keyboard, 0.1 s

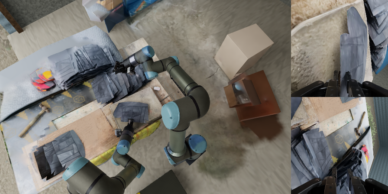R -210 1089 708, -77 64 -3, -64 -77 -3, 21. L -101 1310 418, 10 64 76, 0 -76 65, 16. Camera 1372, 0 91 42, 100 0 0

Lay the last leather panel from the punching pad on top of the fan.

L> d1 r11 w1 i3 j1 x16
